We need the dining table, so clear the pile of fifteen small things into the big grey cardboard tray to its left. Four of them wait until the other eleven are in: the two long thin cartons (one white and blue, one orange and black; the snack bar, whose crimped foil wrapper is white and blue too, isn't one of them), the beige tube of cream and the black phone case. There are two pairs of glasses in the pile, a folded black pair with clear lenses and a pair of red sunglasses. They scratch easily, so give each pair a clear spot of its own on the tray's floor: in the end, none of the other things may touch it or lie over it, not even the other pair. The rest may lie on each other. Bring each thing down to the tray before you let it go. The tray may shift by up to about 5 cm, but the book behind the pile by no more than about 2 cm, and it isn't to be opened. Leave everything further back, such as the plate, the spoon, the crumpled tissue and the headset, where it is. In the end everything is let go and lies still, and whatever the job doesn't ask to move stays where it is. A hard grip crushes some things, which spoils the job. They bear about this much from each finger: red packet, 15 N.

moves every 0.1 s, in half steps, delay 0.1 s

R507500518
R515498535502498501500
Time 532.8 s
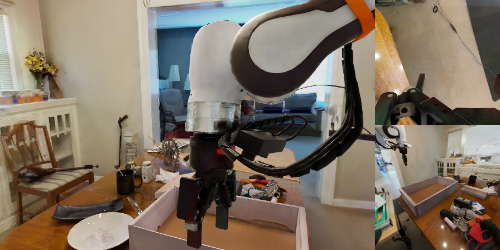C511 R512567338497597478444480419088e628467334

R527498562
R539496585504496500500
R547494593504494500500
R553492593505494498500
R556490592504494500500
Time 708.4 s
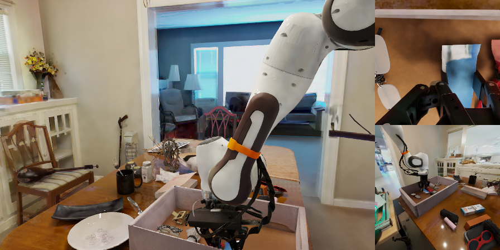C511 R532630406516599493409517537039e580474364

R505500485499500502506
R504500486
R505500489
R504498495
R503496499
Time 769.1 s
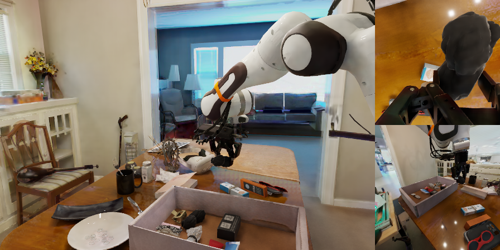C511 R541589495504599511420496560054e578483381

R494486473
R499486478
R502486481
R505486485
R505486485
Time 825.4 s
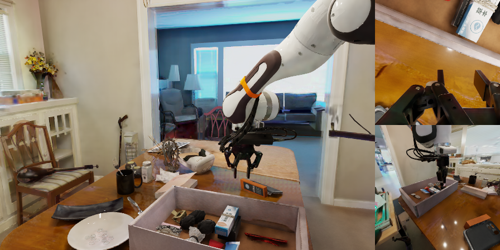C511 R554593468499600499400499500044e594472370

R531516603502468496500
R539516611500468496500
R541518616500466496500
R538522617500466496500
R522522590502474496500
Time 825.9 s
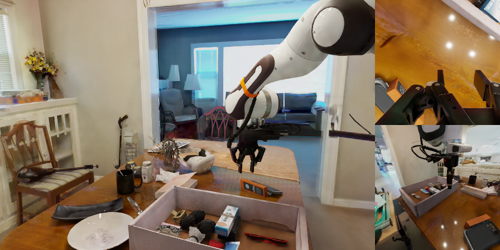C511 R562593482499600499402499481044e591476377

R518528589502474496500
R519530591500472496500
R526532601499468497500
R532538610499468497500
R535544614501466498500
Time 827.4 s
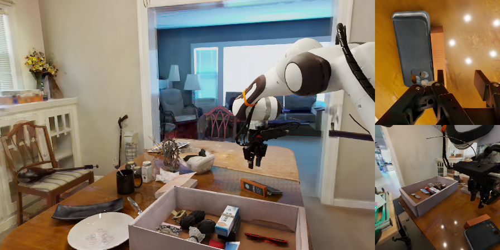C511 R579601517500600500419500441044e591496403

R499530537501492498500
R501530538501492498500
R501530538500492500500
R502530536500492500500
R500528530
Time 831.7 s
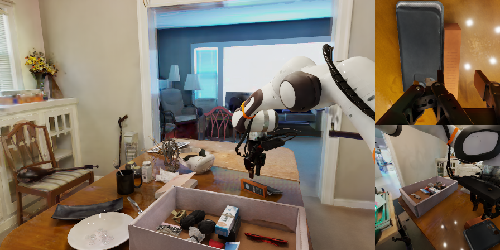C511 R581616521501600497424499435044e591507410

R499540522
R499538522
R501532522
R501532522
R501532522
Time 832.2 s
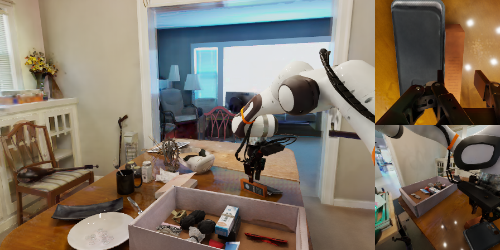C511 R581621521501600497424499435044e590509411

R499530522
R501528518
R501526512
R502524510
R502520510
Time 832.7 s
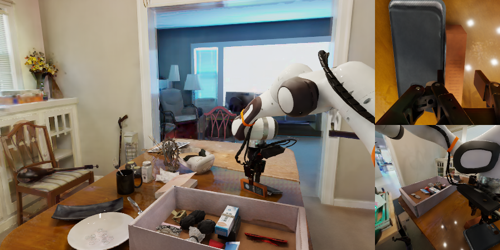C511 R581623521501600497424499435044e590510412

R501516512
R501512513
R500510515
R500510515
R499510513
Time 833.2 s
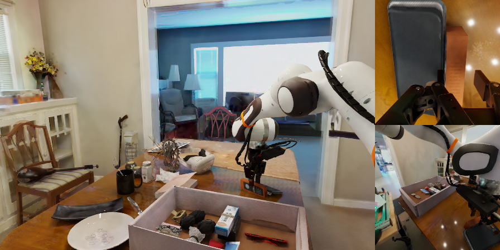C511 R581624521501600498424500435044e590510412

R500510509
R499508506
R500506504
R500502504
R498498504
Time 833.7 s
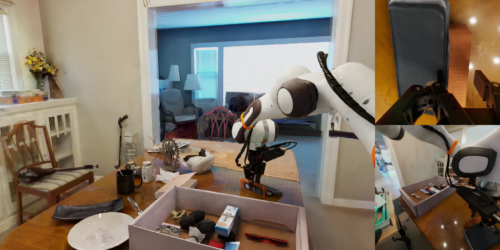C511 R581626522501600500424500435044e590511412

R498496504
R498496504
R498496504
R498498504
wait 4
R501502498498498499460
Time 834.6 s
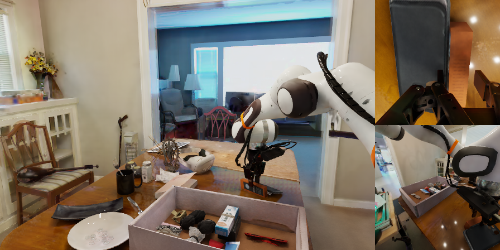C511 R581625522501600500424501435044e590511412

R501502498498498499460
R501500498498498499460
R501498498497500501469
R502498496497500501476
R502498496500500500478
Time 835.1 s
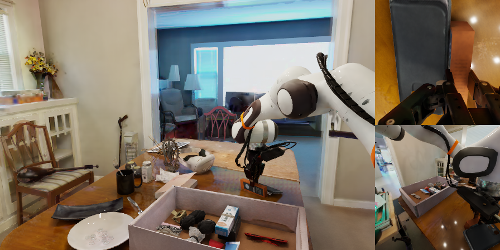C511 R581626523501600500424500435023e590511413

R501498498500500500478
R499498497500500500478
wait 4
R498482495
R494466493
R493438490
R492414488
R492378483
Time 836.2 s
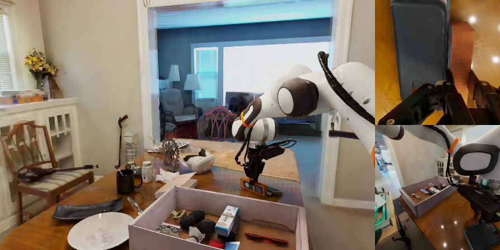C511 R580622523500600500424500435023e590509412

R494352478
R477352453500504496490
R460362428498510495490
R446404409499514493490
R442444398499516493490
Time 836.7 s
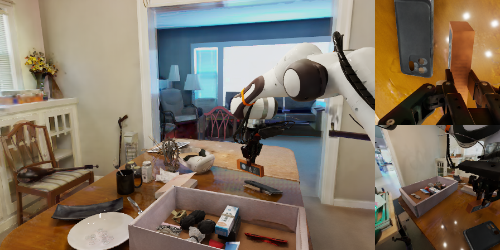C511 R574598520498600500424498435023e591499405

R445472395499518493490
R468488414499516493490
R473490423502516495490
R473486427504516495490
R464482423506516496490
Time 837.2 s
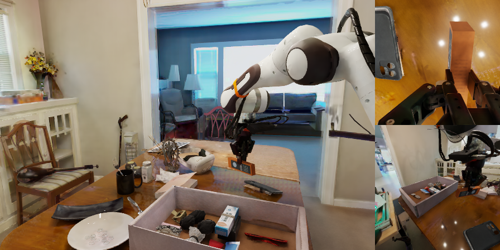C511 R561593506499600497420497440023e588489395

R470482434507514494490
R467480431507514494490
R468482434506514496490
R469484436506514496490
R475486443506514496490
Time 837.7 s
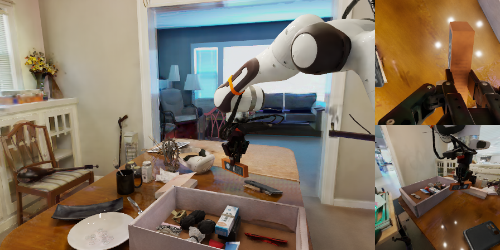C511 R552590494499600496417497445023e586484388

R484488456508512497490
R490490463508510497490
R496492470508510497490
R497492472508510497490
R497492477508508497490
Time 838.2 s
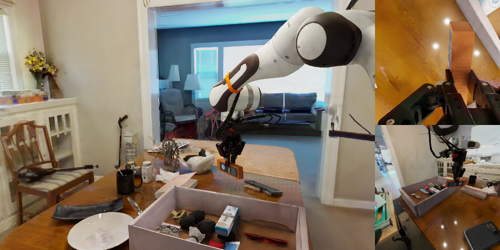C511 R546588487499600496414497449023e586481383

R498494479508508497490
R500494480508508497490
R500494480508508497490
R499494482508506497490
R502494486508506497490
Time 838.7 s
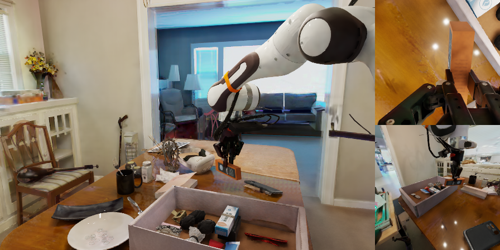C511 R544588484499600497413498450023e586479381

R507496490508506497490
R510496493507504499490
R511496496507504499490
R510496498505504498490
R510498498505504498490
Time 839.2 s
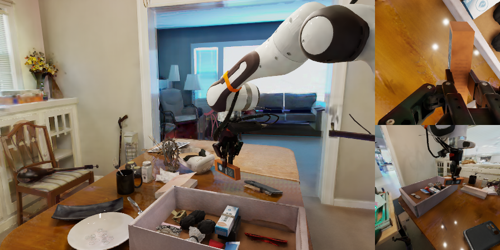C511 R543588483500600497413498451023e587479380

R510498498505504498490
R506498496
R504498495
hold
hold
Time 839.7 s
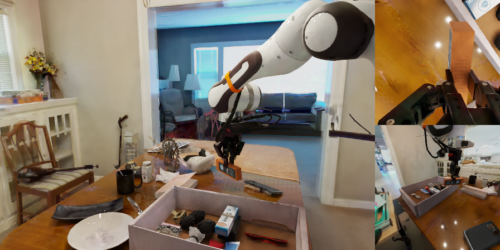C511 R544587482500600499412500452023e587478379

hold
R500502504
R498502504
R498502504
R498502504
R498502504
R498502504
R498502504
R498502504
R498502504
R498502504
R498502504
R498502504
R498502504
R498500504
R498500504
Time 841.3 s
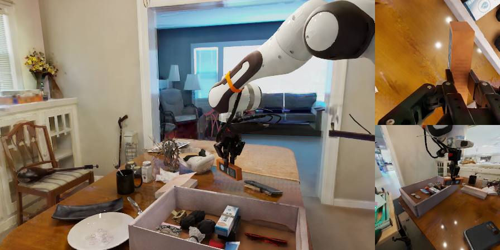C511 R544587482501600499412500453023e587478379

R498498504
hold
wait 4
R494500493500506500490
R487502485500514500490
R473504471500526500490
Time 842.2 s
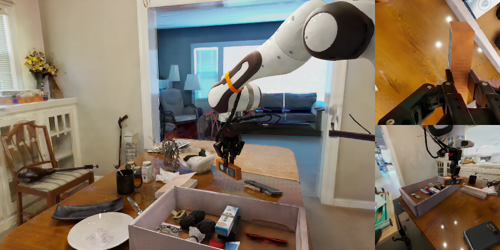C511 R544587483501600500412500453023e587478379

R462506457500538500490
R454506445500546500490
R454508436500552500490
R457508433501554498490
R461504430503556499490
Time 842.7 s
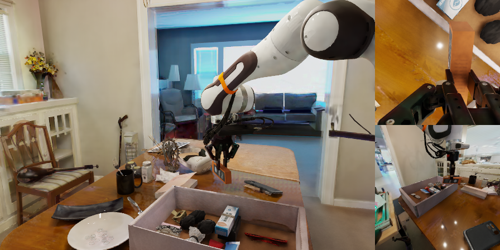C511 R535589477501600499403500476023e585478377

R463502429502556501490
R464498427502556501490
R466498428502556501490
R468498429502556501490
R466498428502556501490
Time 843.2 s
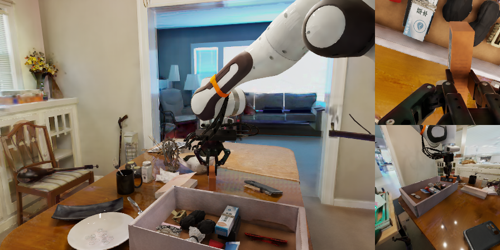C511 R525590467501600499400501510023e583477373

R466500428502556501490
R469504432502558501490
R474508434502558501490
R478528440501552503490
R480544441501546503490
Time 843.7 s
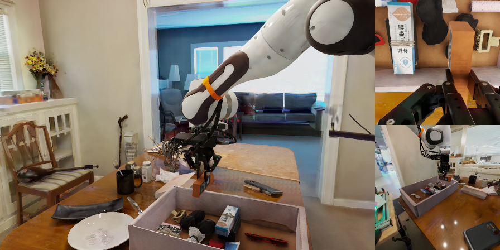C511 R516592457501600499410502543023e581477370

R488566458501530503490
R491584472499518502490
R494590484499510502490
R495574491499508502490
R496564489499506502490
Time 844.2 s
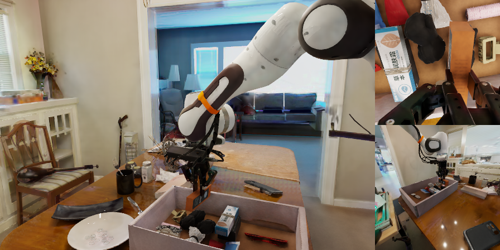C511 R513603453502600500416501555023e577479371

R495550487498506504490
R495542487498504504490
R496536485498504505490
R499530482497504503490
R502526481496504505490
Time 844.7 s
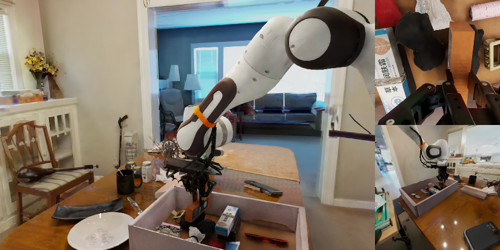C511 R513613453502600501417501556023e572482373

R504522480496504505490
R505520478498502505490
R507518479
R507518479
R506518481
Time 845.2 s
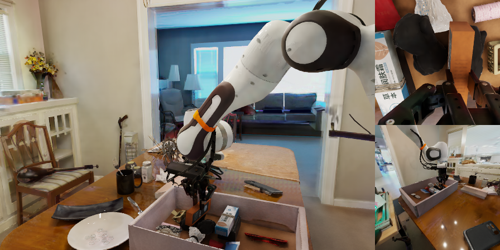C511 R513615453502600501418501557023e571483374

R506518481
R504518480
R505518478497502503514
R507518479497502503512
R505518478497502503512
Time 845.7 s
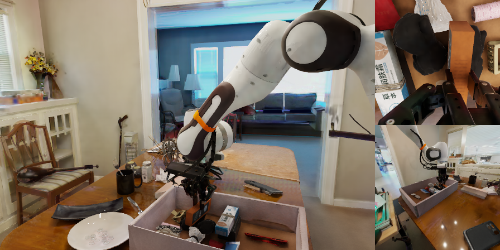C511 R513616453502600501418501557027e571483374

R504516480497502503505
R502508486
R501500492
R501494498
R502492501
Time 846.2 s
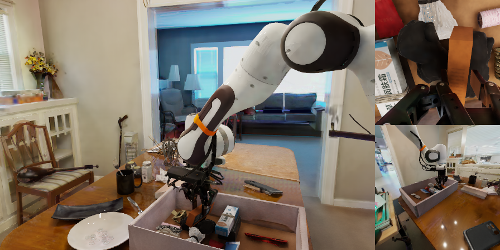C511 R514619450501600499418501558035e571484374

R502492501
R501492498
R499492497
R499494497
R502496496
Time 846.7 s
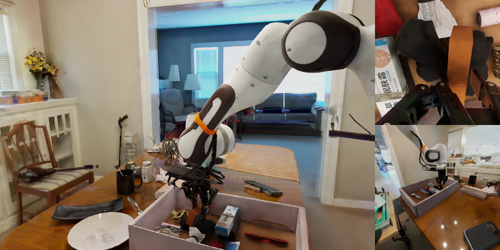C511 R514618451501600500418501557035e571483374

R503498497
R503500497
R503500497
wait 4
R501476498
R501450498
R505414493
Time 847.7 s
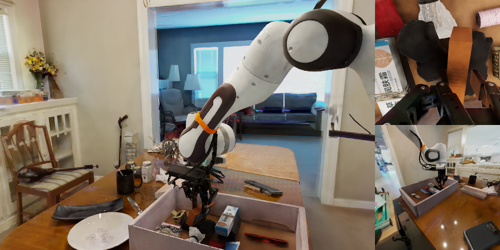C511 R513616450500600499418500557035e573482373

R510386491
R534378508503492499540
R555382524504484500540
R573422543504476500540
R584462557504472500540
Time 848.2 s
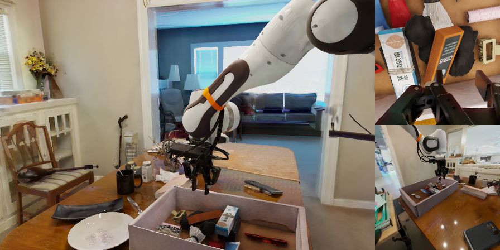C511 R516598452497600500415498553051e581476369

R587492566504470500532
R568508554503476499523
R558512556504474500514
R551510562505472502505
R556510572507470505500
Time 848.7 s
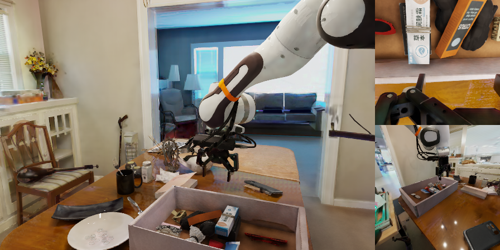C511 R530594461497600501407497538088e587474370

R545510566507476505500
R549512572507476505500
R550514576507474505500
R554514585507470505500
R542514578505476502500
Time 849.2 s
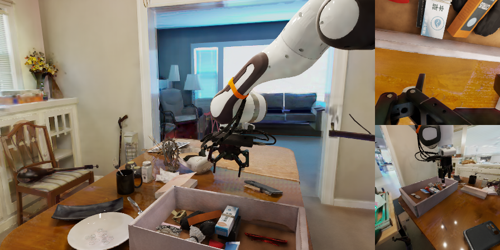C511 R541594470492600501403492521088e590474372

R544514585505476502500
R542514588505474504500
R549514593505470504500
R540514583503476503500
R543514582501474503500
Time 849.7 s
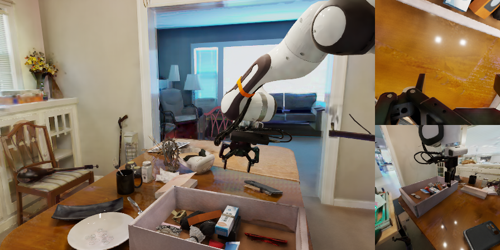C511 R552594482487599502401487504088e591476377

R541514581499472502500
R547514586498468504500
R539514576499474502500
R542520579498474504500
R543524580498472504500
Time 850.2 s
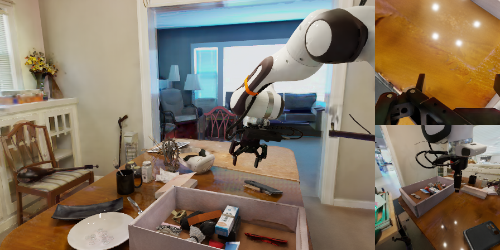C511 R563594493484599501402484487088e592479384

R547528586498468504500
R541528577498474504500
R542534579498474504500
R542542579497474503500
R548548584497470503500
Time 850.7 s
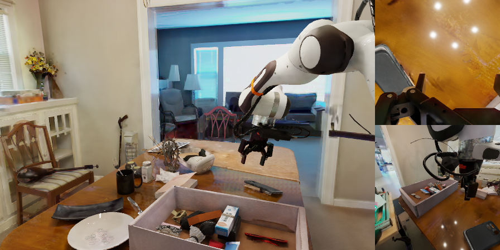C511 R573596503481598499406481471088e595485393

R539544576497476503500
R541552577497476503500
R541558577496474505500
R545564581498472505500
R537558571498478504500
